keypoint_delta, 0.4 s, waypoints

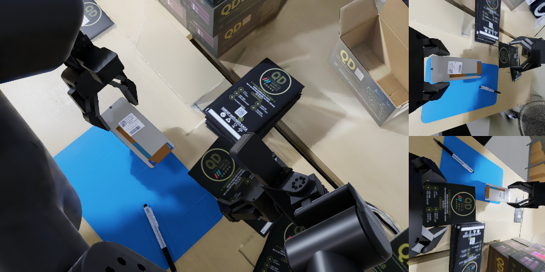R 61 932 267, -48 78 40, 63 -1 77, 94. L -159 925 397, 41 82 -41, -68 -2 -73, 63. Camera 1001, 0 93 35, 100 0 0

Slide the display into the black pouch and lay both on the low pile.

R500500500509500511492500489 L543464504517506521490503503
